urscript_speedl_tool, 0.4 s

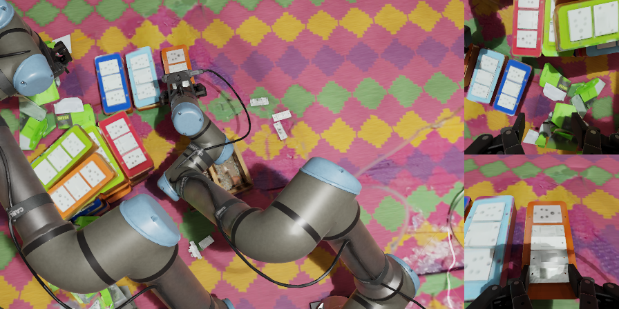R -151 1260 517, -14 77 62, 97 0 23, 56. L -455 1040 456, -1 100 0, -81 -1 -59, 66. Camera 1315, 0 97 23, 100 0 0

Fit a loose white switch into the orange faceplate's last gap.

speedl(in_tool([0.002, 0.002, -0.004, 0.01, 0.02, 0.00]), a=5) # right
rq_move(57) # right
speedl(in_tool([0.000, 0.000, 0.000, 0.00, 0.00, 0.00]), a=5) # left
rq_move(63) # left
